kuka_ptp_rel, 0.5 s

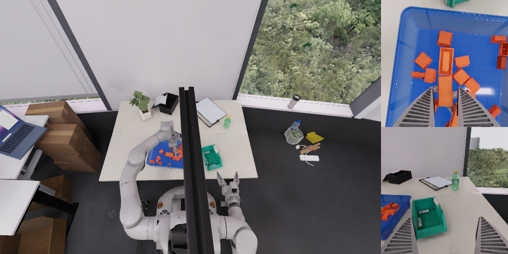R joints -143 5 9 -167 5 -25 6, 356 -267 191, 93 -2 -37, -2 -100 0, 119. L joints -13 20 98 -59 -19 36 -69, 606 84 55, 0 -14 -99, -100 -1 0, 45. Camera -92 4 1378, 57 -2 -82, -1 -100 2

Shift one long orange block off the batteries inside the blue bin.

R: GRIP(119.2)
L: PTP_REL {A1 -0.48, A2 -1.66, A3 3.94, A4 2.57, A5 -4.33, A6 -1.97, A7 2.74}
L: GRIP(18.5)
